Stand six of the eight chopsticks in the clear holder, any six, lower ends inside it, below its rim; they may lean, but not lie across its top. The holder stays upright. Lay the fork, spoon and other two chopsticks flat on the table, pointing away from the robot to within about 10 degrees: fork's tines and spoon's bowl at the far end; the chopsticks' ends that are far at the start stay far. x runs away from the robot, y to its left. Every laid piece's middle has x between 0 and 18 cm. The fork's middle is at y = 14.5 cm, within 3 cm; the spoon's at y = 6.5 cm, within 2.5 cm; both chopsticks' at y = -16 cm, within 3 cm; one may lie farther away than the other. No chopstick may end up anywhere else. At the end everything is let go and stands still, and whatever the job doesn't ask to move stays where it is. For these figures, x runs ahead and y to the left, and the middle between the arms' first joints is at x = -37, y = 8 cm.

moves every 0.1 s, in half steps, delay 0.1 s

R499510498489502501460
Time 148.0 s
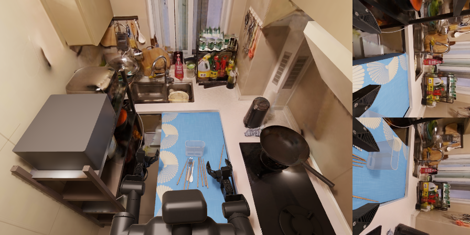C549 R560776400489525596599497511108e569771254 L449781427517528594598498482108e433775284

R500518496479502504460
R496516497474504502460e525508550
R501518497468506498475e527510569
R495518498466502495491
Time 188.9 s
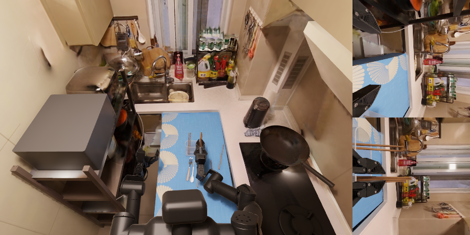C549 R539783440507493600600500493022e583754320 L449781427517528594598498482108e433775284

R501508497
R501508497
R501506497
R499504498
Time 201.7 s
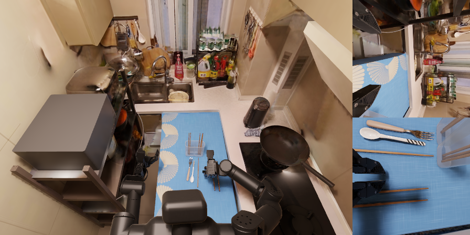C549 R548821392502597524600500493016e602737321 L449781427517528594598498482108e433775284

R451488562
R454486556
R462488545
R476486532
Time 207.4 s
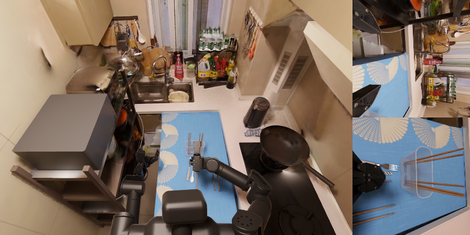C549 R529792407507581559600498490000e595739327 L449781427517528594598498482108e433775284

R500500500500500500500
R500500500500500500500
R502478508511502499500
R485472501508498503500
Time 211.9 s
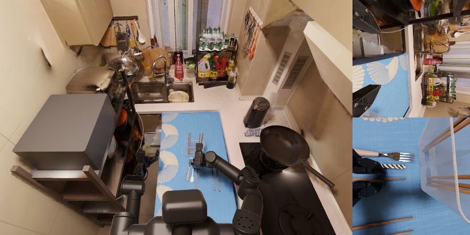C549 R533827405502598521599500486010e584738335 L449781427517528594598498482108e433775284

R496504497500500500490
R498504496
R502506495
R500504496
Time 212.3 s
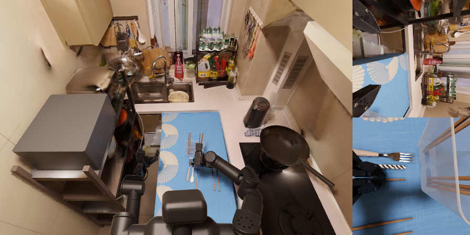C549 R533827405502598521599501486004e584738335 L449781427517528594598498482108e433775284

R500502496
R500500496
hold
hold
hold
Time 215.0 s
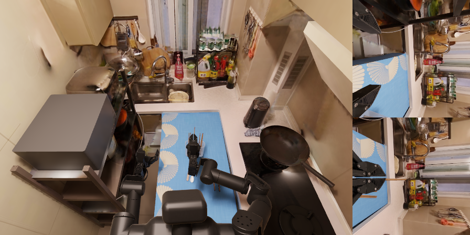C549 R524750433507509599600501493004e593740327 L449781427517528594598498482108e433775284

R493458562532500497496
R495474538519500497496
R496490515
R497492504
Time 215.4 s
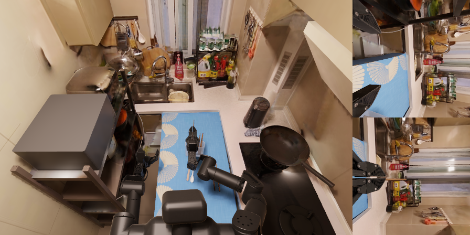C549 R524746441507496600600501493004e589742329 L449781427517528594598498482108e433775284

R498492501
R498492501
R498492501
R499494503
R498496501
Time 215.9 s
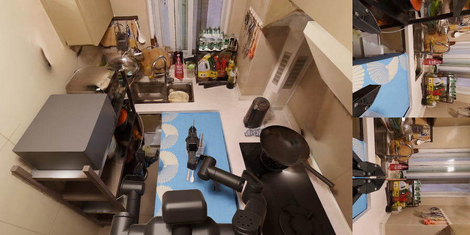C549 R523745441507496600600501493004e588741329 L449781427517528594598498482108e433775284

hold
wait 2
R500528500
R500556500
R499584498
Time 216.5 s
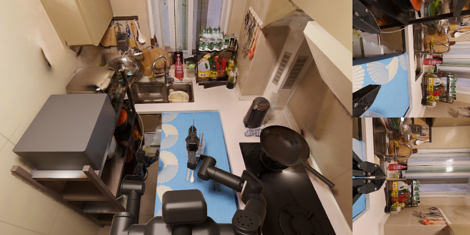C549 R524748441507494600600501493004e587743329 L449781427517528594598498482108e433775284

R497586499
R499562498
R498562496
R499568498e471538478
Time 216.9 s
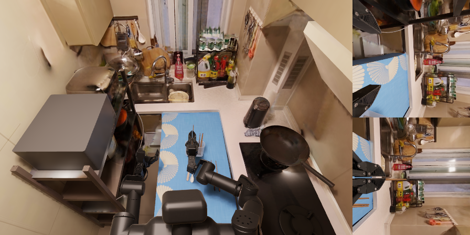C549 R523760441507494600600501493004e583748326 L449781427517528594598498482108e433775284

R498564496e474534479
R503560496
R502550499
R501556497
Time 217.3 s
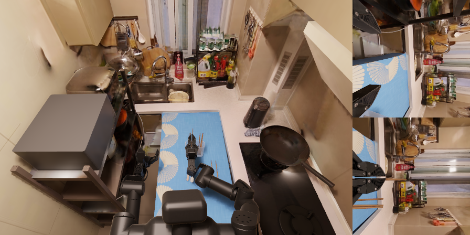C549 R523772441507495600600501494004e579753324 L449781427517528594598498482108e433775284

R499538498
R499530498
R499526498
R498530496
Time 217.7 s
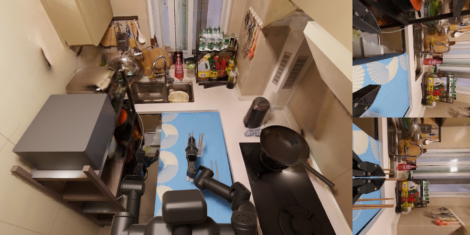C549 R524778441507495600600500493004e576755323 L449781427517528594598498482108e433775284

R496524497
R498520496
R499518498
R499520498
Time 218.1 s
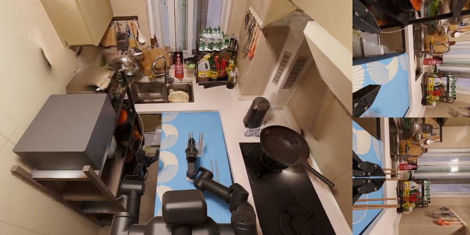C549 R523781441507495600600500493004e573757322 L449781427517528594598498482108e433775284

R498520496
R498516496
R498510496498500501514
R496506497500500500511
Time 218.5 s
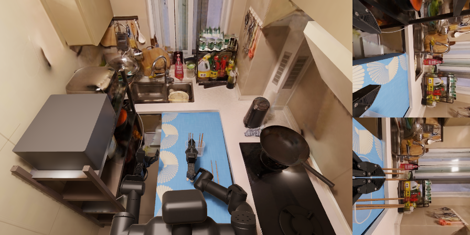C549 R523784441507495600600500493005e572757322 L449781427517528594598498482108e433775284

R499504498500500500508
R499504498
R499504498
R499504498
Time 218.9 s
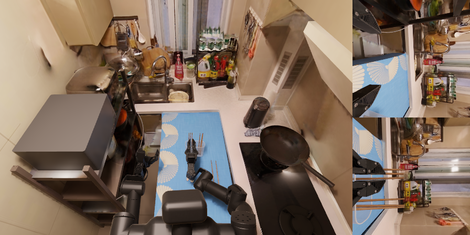C549 R523784441507495600600500493013e572757322 L449781427517528594598498482108e433775284

R499504498
hold
hold
hold
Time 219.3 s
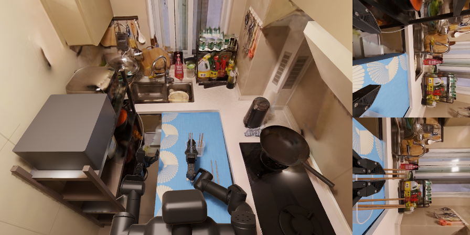C549 R523784441507496600600500493013e574757321 L449781427517528594598498482108e433775284

hold
R499496471492500502500
R496494442481500503500
R495498427472498503509
R494502425470498502509
R498498452480500501507
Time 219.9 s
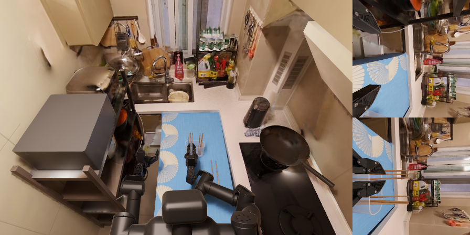C549 R522785428507514599600501493019e583755319 L449781427517528594598498482108e433775284

R498506461479500502500
R502520459468502503500e522494491
R501518462463502503500e519494493
R504522467464504504500
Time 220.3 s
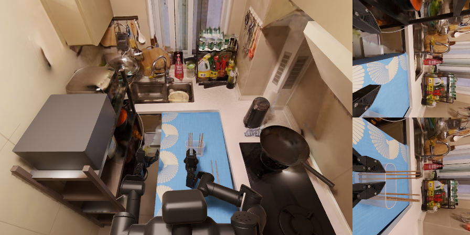C549 R521789420507535593600501492021e588753318 L449781427517528594598498482108e433775284

R505526473464504504500
R504526476463502503500
R504520480466502503500
R503520483466504503500
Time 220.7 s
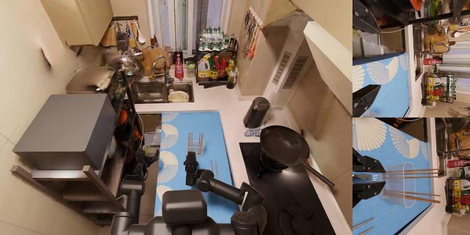C549 R521797413507559580600501490021e589752319 L449781427517528594598498482108e433775284

R502526481466504503500
R497526481466504503500e480500514
R499528480466504503500e477500516
R494532479464504504500
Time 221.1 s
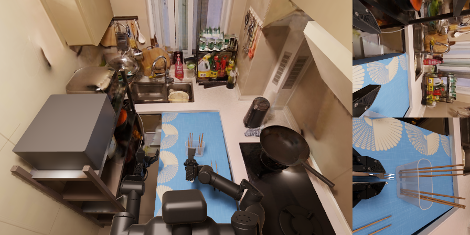C549 R521805407507581559599501488021e585751323 L449781427517528594598498482108e433775284

R494534479464504504500
R491532482464504504500
R492532484469502504500
R490526489475502503500
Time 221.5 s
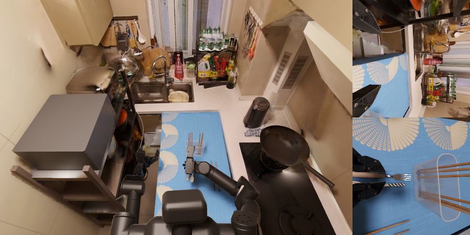C549 R519812402505592539599501486021e581750326 L449781427517528594598498482108e433775284

R493522490479502502500
R496512496487502502500e493480521
R496508500492502502500e499478521
R499508498493500499500
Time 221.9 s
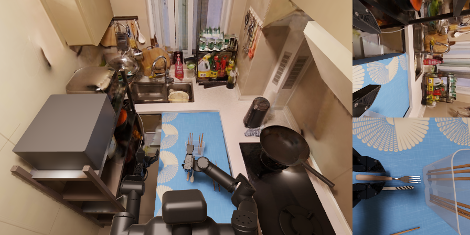C549 R517816400503596528599502485021e578748330 L449781427517528594598498482108e433775284

R497510499493500499500
R492510497493500499500
R494510496492500502500
R494508496492500502500e497478517
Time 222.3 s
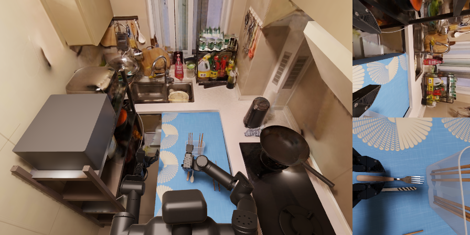C549 R516819398503597522599501484021e576746332 L449781427517528594598498482108e433775284

R497506499e503476519
R505498506
R506498504
R504498503
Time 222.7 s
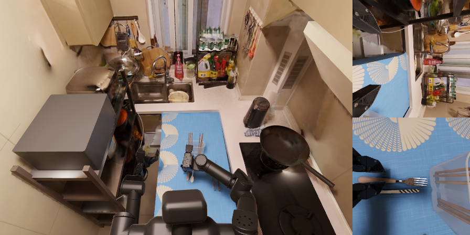C549 R515820398502598520599501484021e576744334 L449781427517528594598498482108e433775284

R504498503
R504498503
R504498503
R504498503
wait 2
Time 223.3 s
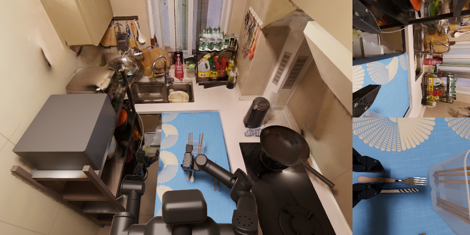C549 R515820398502598520599501484021e576743334 L449781427517528594598498482108e433775284

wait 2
R501512506
R502522513
R502522513499498498500
R500512509
R498510505
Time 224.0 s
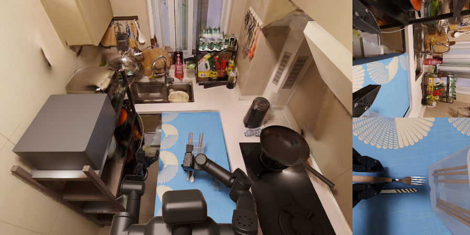C549 R516823401503598520599500484021e574743335 L449781427517528594598498482108e433775284

R496512502e499490507
R497516499e501490506
R504514503
R504514503
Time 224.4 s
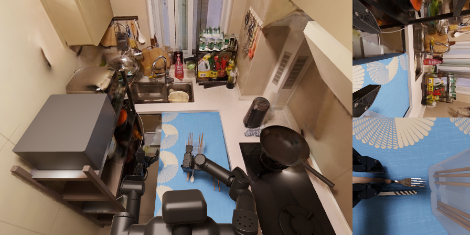C549 R516826401502598520599501485021e574742336 L449781427517528594598498482108e433775284

R501508502500500500478
R497504499500500500478
R498504496500498500485
R497504495500498500488
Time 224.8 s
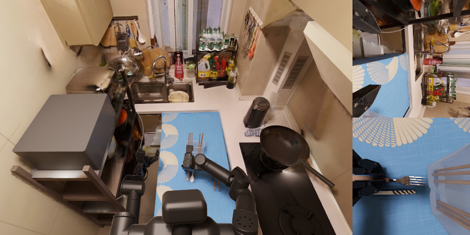C549 R516827401503598520599501484012e574742336 L449781427517528594598498482108e433775284

R497504495500500500488
R498504496500500500488
R500502496
R500498496
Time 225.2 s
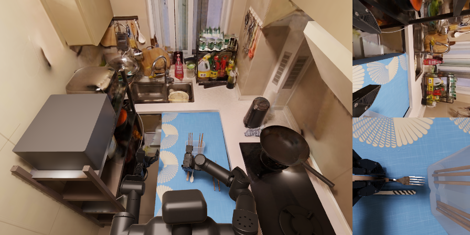C549 R516827401502598521599501485012e574742336 L449781427517528594598498482108e433775284

R501500497
hold
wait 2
R499474498
R497448495
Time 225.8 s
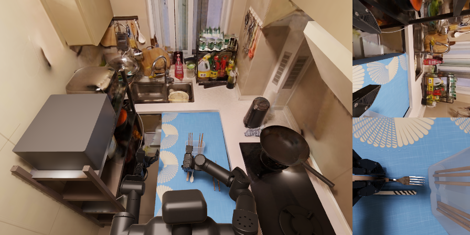C549 R516826400503598520599500485012e574742335 L449781427517528594598498482108e433775284

R471450483501496502490
R450466471503492501490
R442482464501490502490
R439490459501490502490
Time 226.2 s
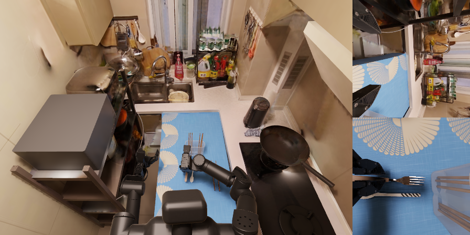C549 R509819395502598520599501489012e574742335 L449781427517528594598498482108e433775284

R441494458500492500490e484494508
R434496452500490500490e479492512
R455492473502490499490
R455492473503492501490
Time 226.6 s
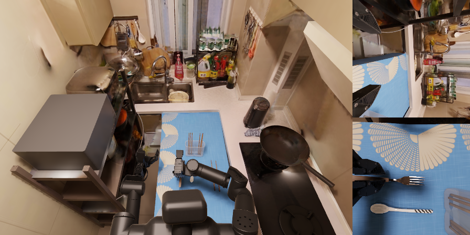C549 R498819386500598519600501495012e571742336 L449781427517528594598498482108e433775284

R451492469503492501490
R442496460501490502490e475490512
R455498469500492500490e478482515
R473506486504494498490
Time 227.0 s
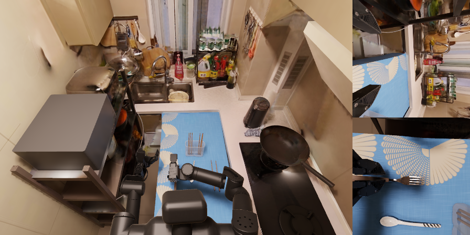C549 R490819379499598519600501500012e567743337 L449781427517528594598498482108e433775284

R479514495
R486520494
R488516495e491488509
R491512495e493482512
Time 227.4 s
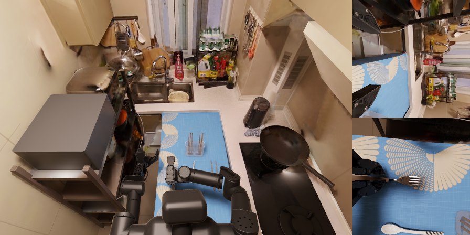C549 R487823377499598519600501500012e565742338 L449781427517528594598498482108e433775284

R496506504
R496508504
R496510504
R497510504
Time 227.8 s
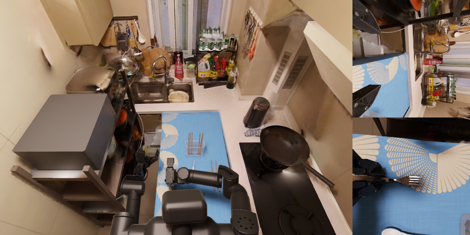C549 R487826377500598520600500501012e564740339 L449781427517528594598498482108e433775284

R496506502500498500514e496490506
R496500502500498500512e497490508
R496498502502498499510
hold
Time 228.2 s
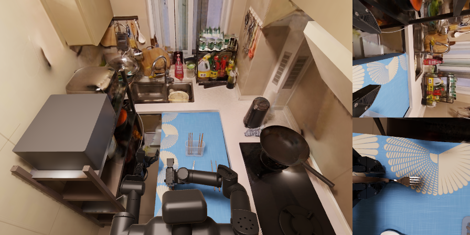C549 R486827377499598520600500502022e563740339 L449781427517528594598498482108e433775284

hold
R499498503
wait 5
R501474502
R504450503498502501500
R529456519495506503500
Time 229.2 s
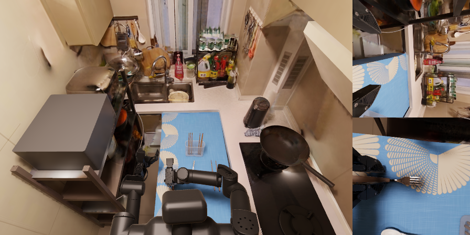C549 R487821377500598519600500501023e565738340 L449781427517528594598498482108e433775284

R556478532492510502500
R558492531494510501500
R555496531492508502500e533472508
R560498531490508503500e533468508
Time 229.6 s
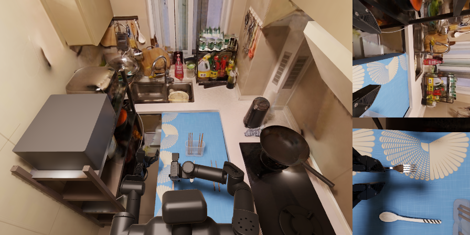C549 R496820381499599513600501496023e571735341 L449781427517528594598498482108e433775284

R574498541493512499500
R546500524496508500500
R542502522494508501500
R547500523490508503500
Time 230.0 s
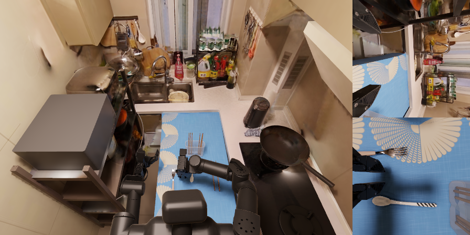C549 R506820387500600509600500491023e575731342 L449781427517528594598498482108e433775284

R558498531492510502500
R546498526494508501500
R522498513
R517498512
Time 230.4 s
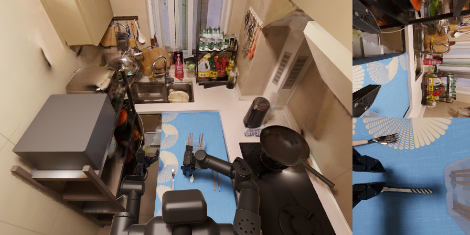C549 R516820391501600504599500486023e577729342 L449781427517528594598498482108e433775284

R519498511497502504500
R524500513496504502500
R520498513496506502500e504486504
R513498509e503486505
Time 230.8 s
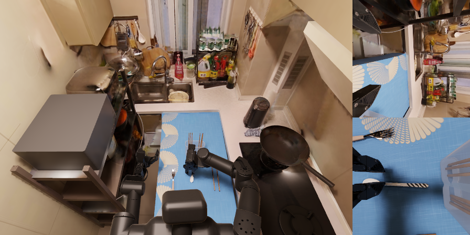C549 R519820393500600502599501484023e578728342 L449781427517528594598498482108e433775284

R516498510
R516500505498502501500
R514500506
R512500505
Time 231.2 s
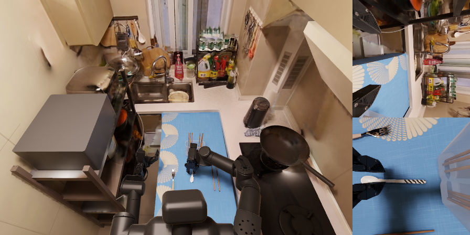C549 R522820395500600501599500483023e579727342 L449781427517528594598498482108e433775284

R505500502
hold
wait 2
R501512506498502501500
R503522510
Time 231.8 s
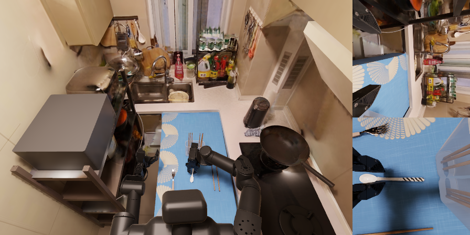C549 R523821396499600501598501482023e578727342 L449781427517528594598498482108e433775284

R500526509
R499520503500502500500
R499516498
R499516498
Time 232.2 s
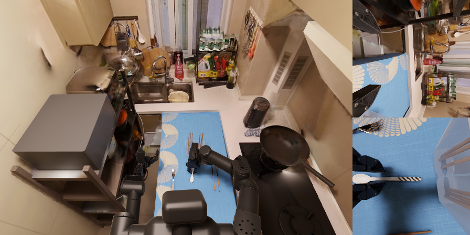C549 R523824397499600501598501481023e576728343 L449781427517528594598498482108e433775284

R499520498
R498520496
R497518495
R498510496497500499477
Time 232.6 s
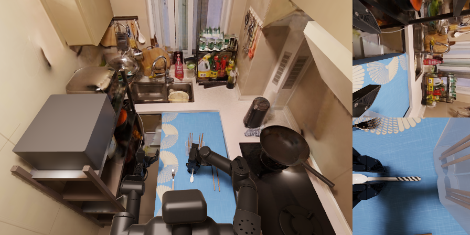C549 R523827397499600501598501481023e575728343 L449781427517528594598498482108e433775284

R498506496497500499477
R500500500500500500483
R500500500500500500492
R499500498500500500492
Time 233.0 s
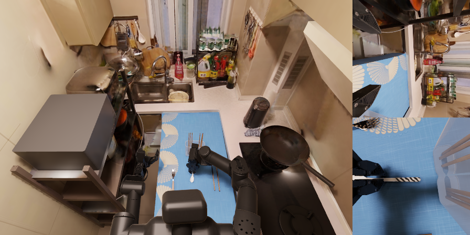C549 R523827397500600501598500481008e574728343 L449781427517528594598498482108e433775284

R502500499500500500492
hold
R501480497
R498458496
R478452491500488500492
